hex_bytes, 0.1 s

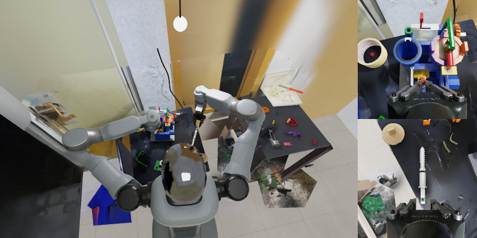R 108 1178 691, -6 98 -21, -96 0 29, 27. L -158 1097 633, 2 93 36, 100 -3 2, 8. Camera 1247, -2 84 54, 100 2 0

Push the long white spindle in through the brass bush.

800800800800800800BFD7F67FD821800800800FFF
